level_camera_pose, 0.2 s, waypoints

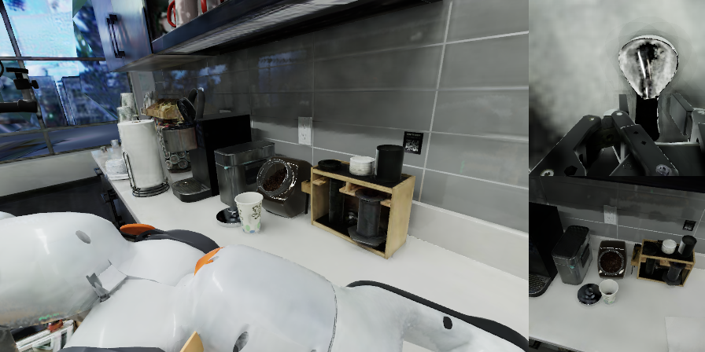R 396 592 145, 29 95 10, -93 31 -18, 45. Camera 445, -2 34 94, 100 6 0
R599648286529595510407531482045

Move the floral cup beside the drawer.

R597635286529595510406531483045
